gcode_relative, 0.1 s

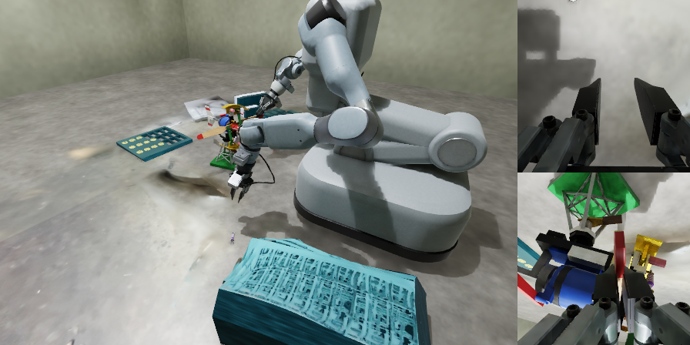R 379 -68 266, 41 50 -76, -87 46 -17, 5. L 206 390 111, 21 11 -97, 97 10 22, 27. Camera -277 1069 770, 41 -73 -54, -87 -49 1

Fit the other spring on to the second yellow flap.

T1 G91 G1 X0.0 Y0.0 Z0.0 A0.0 B0.0 C0.0 S0.0
T2 G91 G1 X-4.7 Y11.1 Z-6.6 A-1.2 B1.5 C3.4 S27.9
